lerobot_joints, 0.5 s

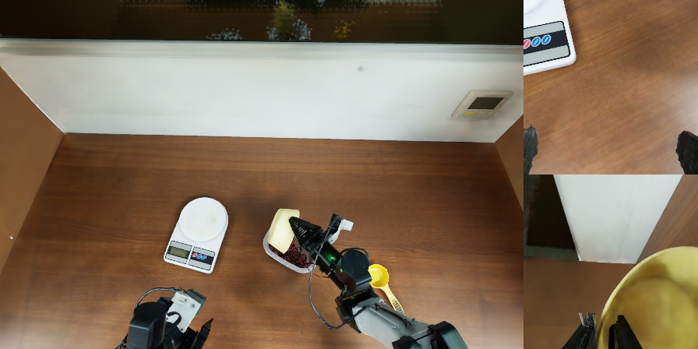R joints 21 89 23 64 -20 86, 354 -46 206, 74 67 -3, 1 -6 -100, 6. L joints -10 19 26 -59 12 15, 146 188 136, 56 -30 -77, -47 -88 1, 90. Camera 67 19 941, 50 2 -87, 4 -100 0
{"right_j1.pos": 21.1, "right_j2.pos": 89.0, "right_j3.pos": 22.8, "right_j4.pos": 63.6, "right_j5.pos": -20.3, "right_j6.pos": 86.1, "right_grip.pos": 6, "left_j1.pos": -9.5, "left_j2.pos": 18.8, "left_j3.pos": 26.2, "left_j4.pos": -58.9, "left_j5.pos": 12.4, "left_j6.pos": 15.4, "left_grip.pos": 94}

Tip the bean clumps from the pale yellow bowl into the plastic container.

{"right_j1.pos": 21.0, "right_j2.pos": 90.9, "right_j3.pos": 22.8, "right_j4.pos": 63.9, "right_j5.pos": -20.4, "right_j6.pos": 86.9, "right_grip.pos": 0, "left_j1.pos": -9.5, "left_j2.pos": 18.8, "left_j3.pos": 26.2, "left_j4.pos": -58.9, "left_j5.pos": 12.4, "left_j6.pos": 15.4, "left_grip.pos": 95}
